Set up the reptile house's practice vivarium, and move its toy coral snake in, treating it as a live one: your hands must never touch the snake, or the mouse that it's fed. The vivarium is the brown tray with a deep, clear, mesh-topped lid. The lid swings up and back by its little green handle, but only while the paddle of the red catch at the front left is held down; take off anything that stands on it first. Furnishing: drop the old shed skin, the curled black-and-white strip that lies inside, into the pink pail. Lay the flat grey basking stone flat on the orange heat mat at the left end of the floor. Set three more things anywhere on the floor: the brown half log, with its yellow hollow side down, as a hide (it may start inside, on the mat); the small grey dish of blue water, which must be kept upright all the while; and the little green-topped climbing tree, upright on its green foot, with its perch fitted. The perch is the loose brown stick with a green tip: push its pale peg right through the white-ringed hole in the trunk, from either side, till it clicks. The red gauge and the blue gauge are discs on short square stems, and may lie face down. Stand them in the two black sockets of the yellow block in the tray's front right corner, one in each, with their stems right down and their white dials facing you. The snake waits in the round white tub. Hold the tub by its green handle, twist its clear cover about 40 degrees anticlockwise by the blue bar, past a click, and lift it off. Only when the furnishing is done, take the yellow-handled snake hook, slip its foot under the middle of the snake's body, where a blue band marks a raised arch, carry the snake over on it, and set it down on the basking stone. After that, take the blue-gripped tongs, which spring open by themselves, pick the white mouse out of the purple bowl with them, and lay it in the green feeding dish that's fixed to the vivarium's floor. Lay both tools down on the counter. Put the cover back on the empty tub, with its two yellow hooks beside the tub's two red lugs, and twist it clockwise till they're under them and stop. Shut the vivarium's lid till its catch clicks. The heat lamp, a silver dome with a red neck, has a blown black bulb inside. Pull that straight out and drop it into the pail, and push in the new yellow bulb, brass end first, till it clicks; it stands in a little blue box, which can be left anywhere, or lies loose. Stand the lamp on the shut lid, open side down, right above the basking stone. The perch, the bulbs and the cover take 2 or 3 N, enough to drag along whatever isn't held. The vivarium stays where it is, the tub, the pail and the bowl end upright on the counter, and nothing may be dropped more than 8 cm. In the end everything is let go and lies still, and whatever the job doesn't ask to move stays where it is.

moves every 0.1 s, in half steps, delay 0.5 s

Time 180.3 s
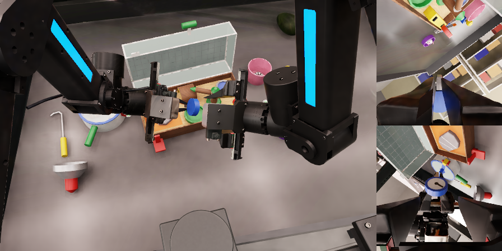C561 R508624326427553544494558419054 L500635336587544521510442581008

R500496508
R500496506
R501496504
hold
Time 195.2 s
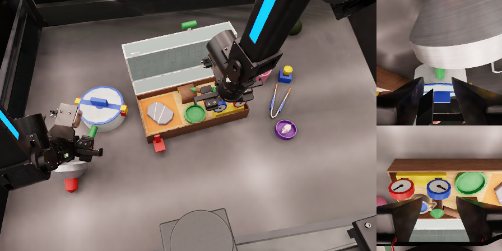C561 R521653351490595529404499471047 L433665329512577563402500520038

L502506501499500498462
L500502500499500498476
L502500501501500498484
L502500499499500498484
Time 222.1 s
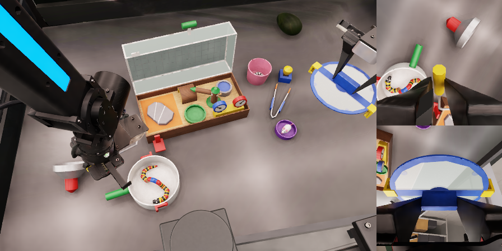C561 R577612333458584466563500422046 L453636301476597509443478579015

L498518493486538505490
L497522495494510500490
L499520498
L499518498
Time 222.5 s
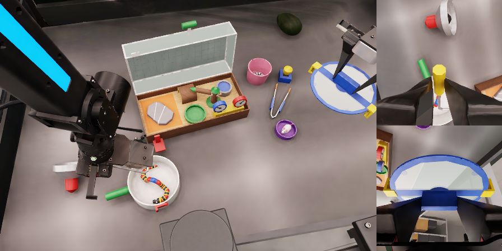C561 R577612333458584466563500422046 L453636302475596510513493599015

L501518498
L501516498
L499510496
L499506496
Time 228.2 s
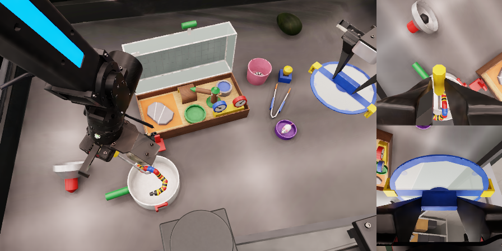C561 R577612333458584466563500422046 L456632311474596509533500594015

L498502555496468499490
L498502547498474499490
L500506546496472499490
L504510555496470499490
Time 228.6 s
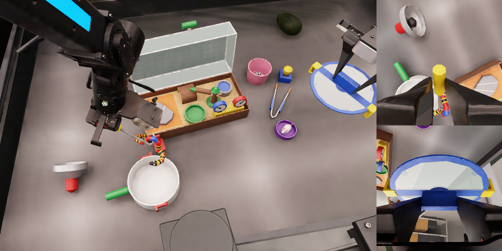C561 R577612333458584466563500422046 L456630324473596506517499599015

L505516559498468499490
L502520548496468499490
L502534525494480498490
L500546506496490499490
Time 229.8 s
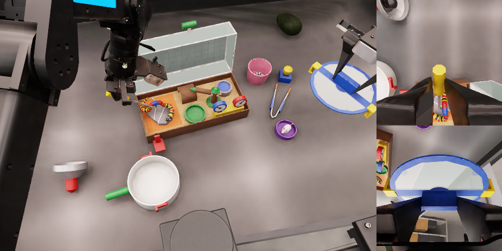C561 R577612333458584466563500422046 L456639345472596494479500598015

L499520502
L499512502
L502506494
L500506484
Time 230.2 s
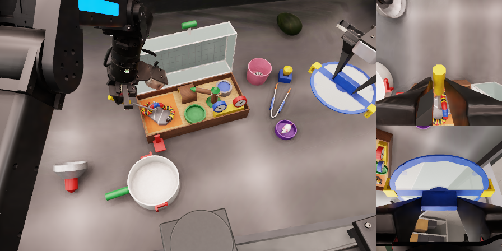C561 R577612333458584466563500422046 L457643346472596494479500598015

L502504476
L505500481
L507500483
L505502481
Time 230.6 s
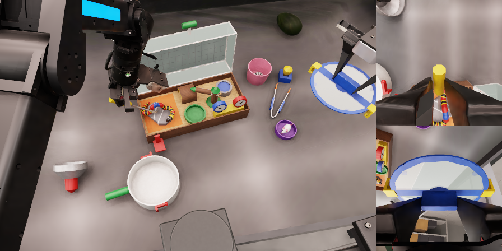C561 R577612333458584466563500422046 L456645345472596494479500598015

L503502488
hold
L503484503
L502468501
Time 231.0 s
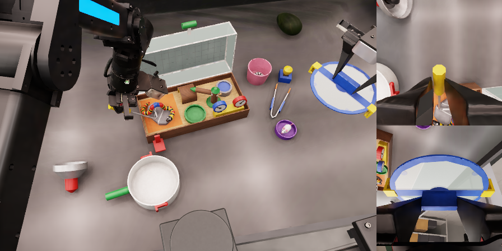C561 R577612333458584466563500422046 L457646340472596493479501598015

L502458501
L502460499
L502462494
L502460494
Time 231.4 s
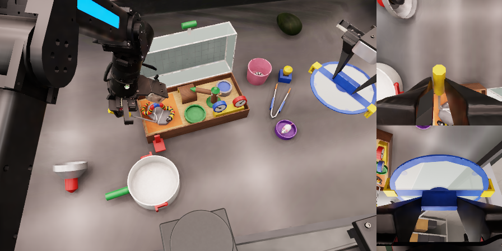C561 R577612333458584466563500422046 L457646338472596494479500598015

L501476496
L503492497
L503502497
L502502499
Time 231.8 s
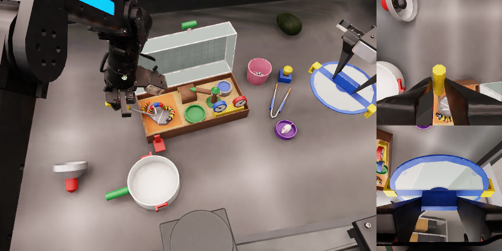C561 R577612333458584466563500422046 L457638339472596495479499598015

hold
hold
hold
hold
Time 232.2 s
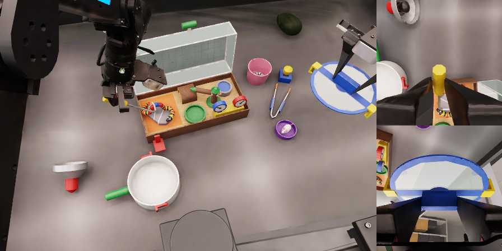C561 R577612333458584466563500422046 L457634338472596495479499598015

hold
hold
hold
hold
hold
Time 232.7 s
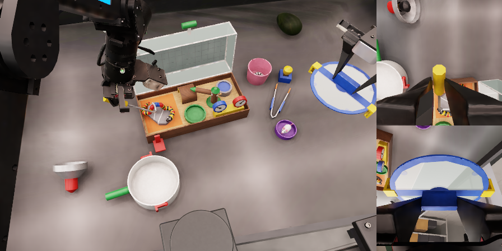C561 R577612333458584466563500422046 L457633338472596495479499598015

hold
L485512496505486495490
L471524492513472491490
L460528494517462490490
L462522502522460489490
L468522504522462487490
L468524502522462489490
L465524501522462489490
L466522503522460489490
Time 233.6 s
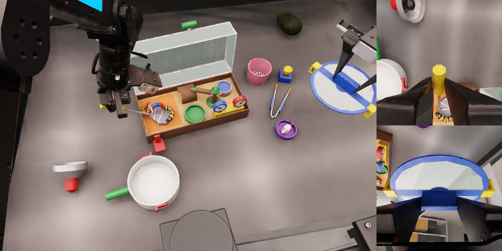C561 R577612333458584466563500422046 L454637336476597494469498595015

L465520505523460490490
L465520505523460490490
L464522503522462489490
L464522505522462489490
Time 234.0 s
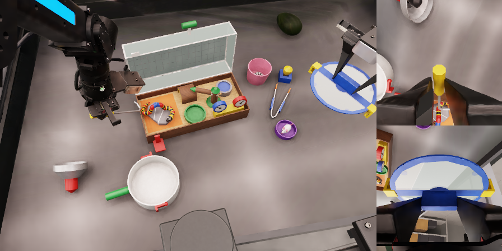C561 R577612333458584466563500422046 L447643334483599500446491584015

L464522505523460490490
L465526501522460489490
L465528499522460489490
L463526500522460489490
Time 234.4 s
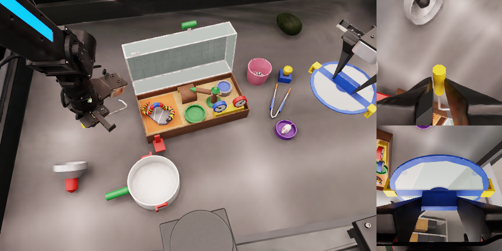C561 R577612333458584466563500422046 L441648332488599506429487569015

L462526502522462489490
L462526502522462489490
L463526500521460491490
L463524500521460491490
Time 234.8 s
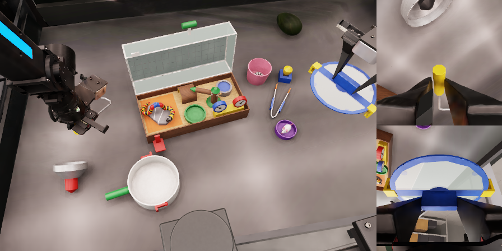C561 R577612333458584466563500422046 L433653331492598516412485545015

L460522502523460492490
L458522501523460490490
L460524502522460489490
L461524500521460491490
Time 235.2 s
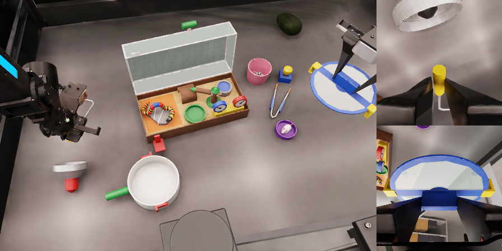C561 R577612333458584466563500422046 L426659330493597525403488520015

L467528501519466493490
L470534502518472494490
L482536506513484497490
L489534510508494500490
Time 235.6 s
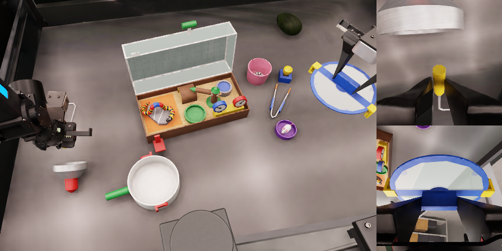C561 R577612333458584466563500422046 L419664328492594533400494494015

L495522511506498502490
L495514509
L496504507
hold
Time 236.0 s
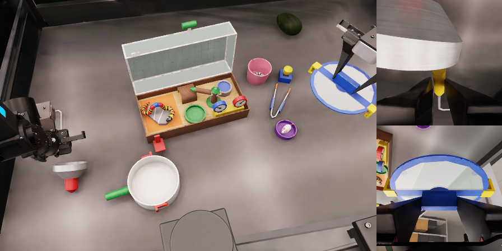C561 R577612333458584466563500422046 L414672327490591539403500474015

L499500498499500502514
L499500496499500502513
L499502496499500502511
hold
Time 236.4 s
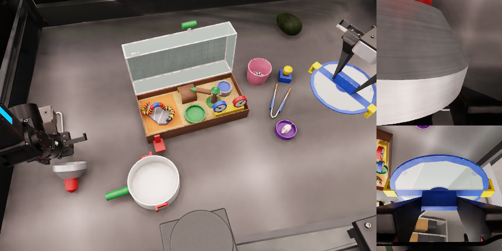C561 R577612333458584466563500422046 L413676329489590542404501473015

L498498501
L497496503
hold
L502472494
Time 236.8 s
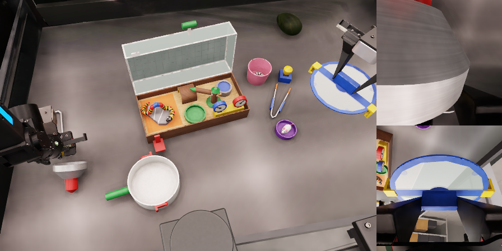C561 R577612333458584466563500422046 L414677328489590541404501472026

L504444486
R473510491500496500490 L509428488501498498512
R447520482500492500490 L514426487500496494512
R429526481500492500490 L520432480495496488507
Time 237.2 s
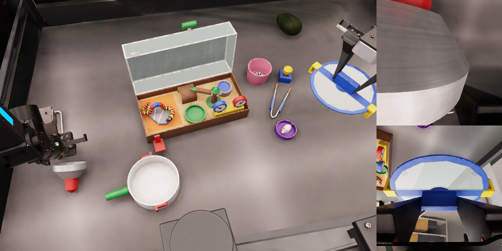C561 R577612333458584466563500422046 L413677328489590541404501472027

R452518493 L516456486496496491500
R455518492502498501490 L521458483495496488500
R447522488502496501490 L532452473493496486500
R429526481499492502490 L536438472492494483500
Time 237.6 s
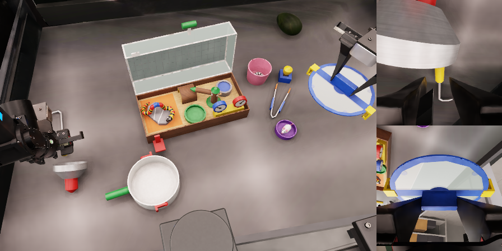C561 R576612332458584465564500423046 L414669326489590541404501472031

R451518491 L526458482495496488500
R453518491502498501490 L527476478493494486500
R444524485502496501490 L533484470491492479500
R427528478501492502490 L540480467490492475500
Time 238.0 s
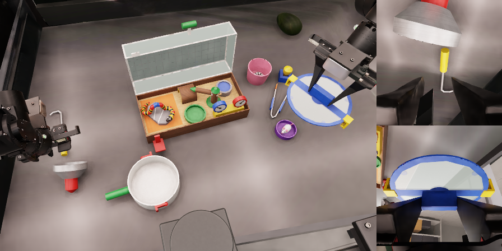C561 R564617328461584462568499427046 L418657322493592538405505469038

R449518490 L528486479493494481500
R453520490499498502490 L530492475490494483500
R444526485500496500490 L535496468489492480500
R427530478499494502490 L545496462488490476500
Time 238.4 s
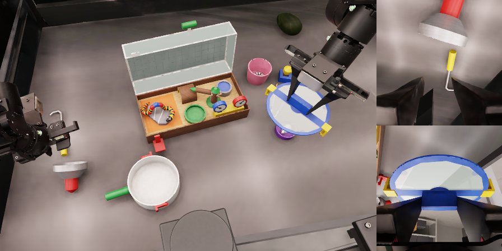C561 R556620326462584461571499429046 L422650318498594535406510466038

R448520486 L532496473493494481500
R451520489499498502490 L531500475493494481500
R444524485500496500490 L534502472491492479500
R427528478499494502490 L543506464490490475500
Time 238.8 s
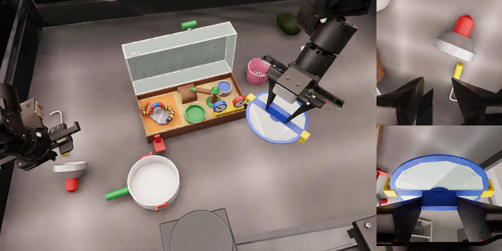C561 R544624322465584459575500434046 L429648312509595529410520461038

R447518488 L531504475493492481500
R449520490499498502490 L532516473492492483500
R441524488499496502490 L537526469491492481500
R425528478499492502490 L546532459488492476500
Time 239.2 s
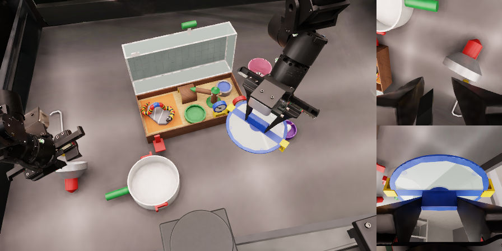C561 R535628319466584458577500437046 L434648308517595525414527457038

R448518486 L532520473492494483500
R449520488501498504490 L530528479494494484500
R442524486501496504490 L536542474493492481500
R425528480499494504490 L542554466489492478500
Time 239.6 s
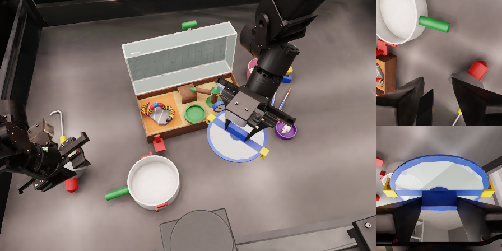C561 R524632315469584456581499441046 L441650301528594521421535450038

R444518485 L528534481494494484500
R448518486499498502490 L511512497490478489500
R442524484499496502490 L503498505482458489500
R427528478499492502490 L501498502474446489500
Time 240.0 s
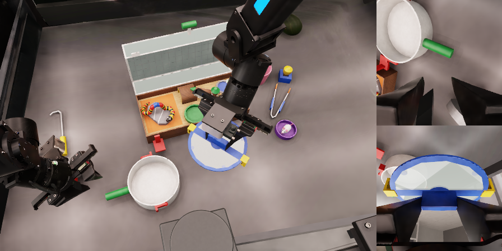C561 R515636312471584455583499444046 L446655296536592517426539445038

R448520484 L502498499480462490500
R450518487497498503490 L501498498480462490500
R440524484497496503490 L501498496476454489500
R430526477499494504490 L501498496472448488500
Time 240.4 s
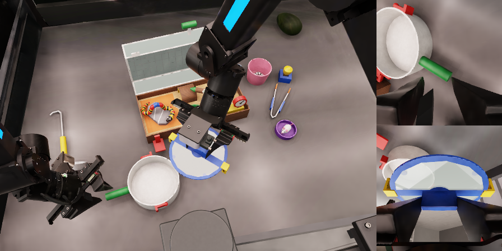C561 R503641309473584454586499449046 L452662292544589515437542435038

R448518478 L503498497479460492500
R460520485498498501490 L503498495479460492500
R465522493 L502500494477460492500
R466522489498498501490 L501500498479460492500
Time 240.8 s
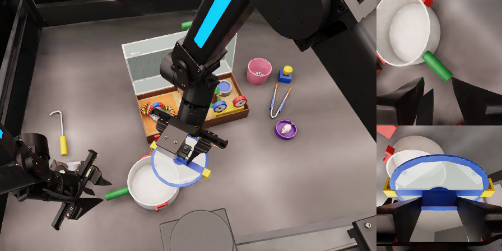C561 R493645306475585453588499453046 L452662293544589516459535416038

R470520488 L501500496481466493500
R476516489498498501490 L502500494483472493500
R483510493 L502500494489482495500
R491512495 L502500494487478494500
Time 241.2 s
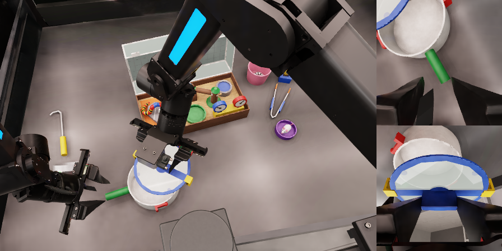C561 R484648303477585452590500456046 L452662292544588516481526405038

R494516498 L502500494483472493500
R496518499 L502500494481468493500
R494518500 L500500494481466493500
R492518500 L500500494481466493500
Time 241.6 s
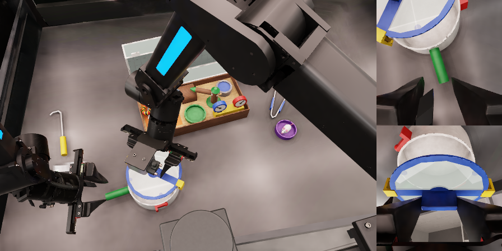C561 R479652301478585452591499458046 L452662293544588516502517401038

R492514500 L502500494485474494500
R492506500 L502500492490486497500
R492502500 L502500492494494498500
R492502500 L502500492
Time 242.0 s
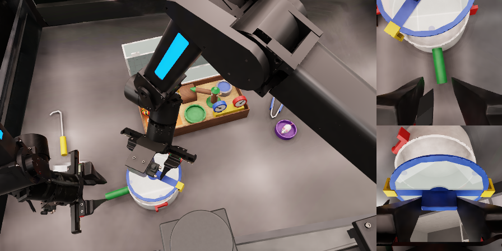C561 R479654301479585451591498458046 L452662293544588516520508402038

R492502500 L502500492
R492502500 L502500492
R494502498 L502500494
L501500496
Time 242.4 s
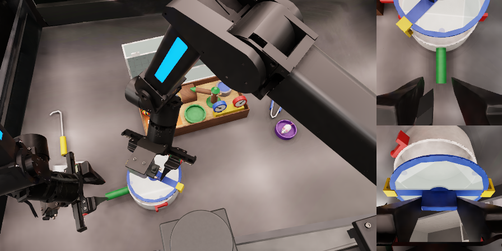C561 R479656301479585451591498458046 L452662293544588517533502405038

hold
hold
hold
hold
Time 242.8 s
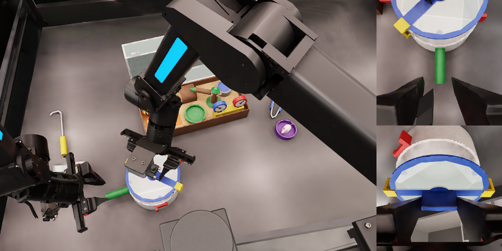C561 R478656301478584451591499458046 L452662293544588517533501406038

hold
R501502498499500502490
R499508498
R501514498
R502520501
R499518502
R499516502 L506516502
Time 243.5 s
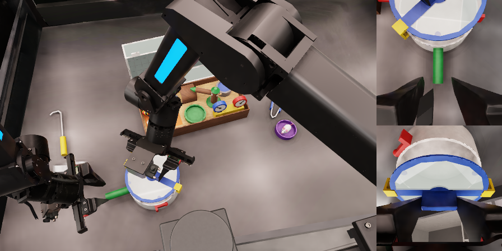C561 R478656301477584451591500458046 L452662292544588516533500406038

R500512500 L509530505
R499510502 L511534505
R499508502 L507528504
R499508502 L505524503
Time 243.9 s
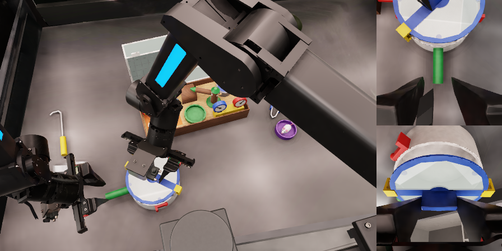C561 R478659300477584450591500458046 L452662292544588516533500406038

R500508500 L504520501
R500508500 L504518501
R499508502 L503516503
R499506502 L504516501
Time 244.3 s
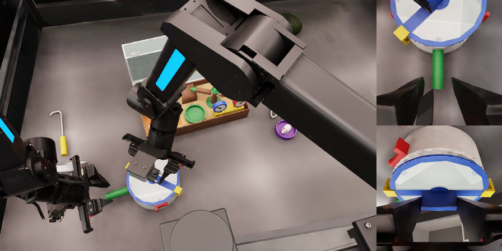C561 R478661300477584450591500458046 L454666293544588515533500406038

L504516501
L504510501
L502504501500502500463
L500502500500502500463
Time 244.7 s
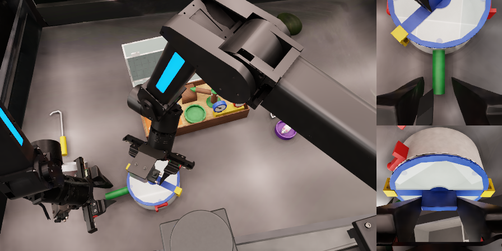C561 R478663300477584450591500458046 L455670294544588516533500406038

L501502496500500500476
L501502496500500500484
L501502496500500500484
L501502496500500500484
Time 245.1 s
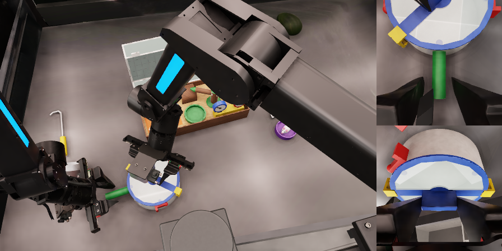C561 R478664301477584450591500458046 L455672294544588516533500406031

hold
hold
hold
hold
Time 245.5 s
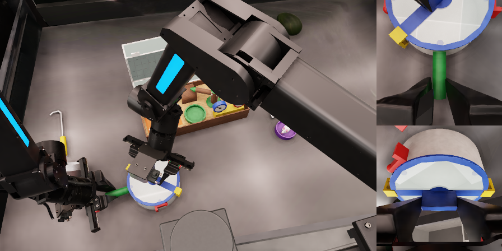C561 R478664301477584450591500458046 L455672294544588516533501406017

R500500500500516500490
R500500500498530499490
R498500501498538499490
R497500503498540499490
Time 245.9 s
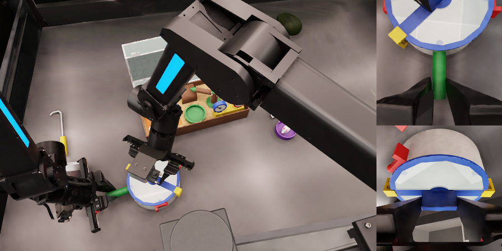C561 R478664301477584450591500458046 L455672294544588516533501406017

R497500503500542500490
R495500503500542500490
R495500503499542498490
R495500503501542498490
R495500505501542498490
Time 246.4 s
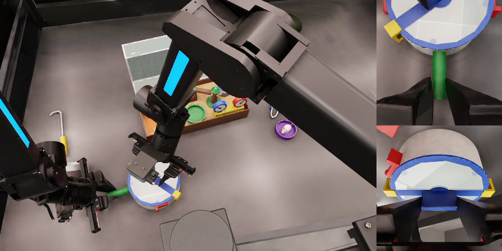C561 R478664301468583455582500443046 L455672294544588516533501406017

R497500505501544498490
R497500505501544498490
R496500507501544498490
R498500508501544498490
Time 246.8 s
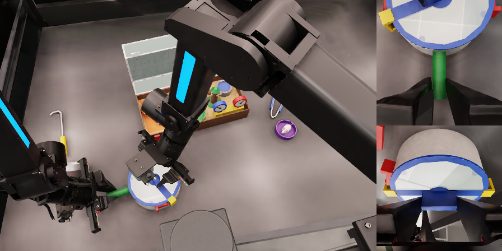C561 R478664301458583463565500424046 L456672294544588516533501406017

R498500506501544498490
R501500504501530498490
R498500506501518498490
R500500508501506496490
